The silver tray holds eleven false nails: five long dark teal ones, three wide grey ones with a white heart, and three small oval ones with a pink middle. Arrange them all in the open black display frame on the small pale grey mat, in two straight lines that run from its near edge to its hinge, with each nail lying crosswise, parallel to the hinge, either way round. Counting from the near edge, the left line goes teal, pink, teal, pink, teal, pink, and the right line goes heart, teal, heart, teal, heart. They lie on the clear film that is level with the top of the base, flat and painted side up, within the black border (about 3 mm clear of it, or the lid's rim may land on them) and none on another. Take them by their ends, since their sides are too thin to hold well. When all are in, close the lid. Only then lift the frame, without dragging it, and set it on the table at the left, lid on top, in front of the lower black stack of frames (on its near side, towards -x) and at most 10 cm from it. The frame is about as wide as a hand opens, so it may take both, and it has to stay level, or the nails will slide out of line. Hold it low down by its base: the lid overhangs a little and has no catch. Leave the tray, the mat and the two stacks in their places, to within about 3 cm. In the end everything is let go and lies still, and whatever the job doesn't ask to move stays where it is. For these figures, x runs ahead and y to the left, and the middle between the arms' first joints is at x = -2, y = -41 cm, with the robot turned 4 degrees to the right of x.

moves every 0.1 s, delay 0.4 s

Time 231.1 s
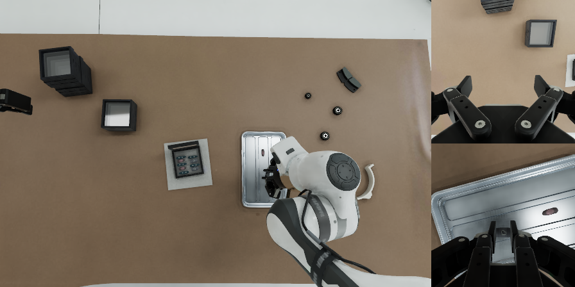C581 R540715262481598503532503595020e591585171 L395649293501600504600499499088e397586171

R450499523501524501490
R450498523502524502490
R450497524503524503490
R450496524505524504490
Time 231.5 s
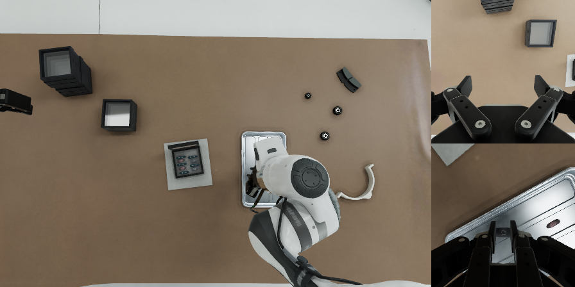C581 R528713264487599508555501583020e588586174 L395649293501600504600499499088e397586171

R450496525506524505490
R449495526508524506490
R448495527510524507490
R448497529510523507490
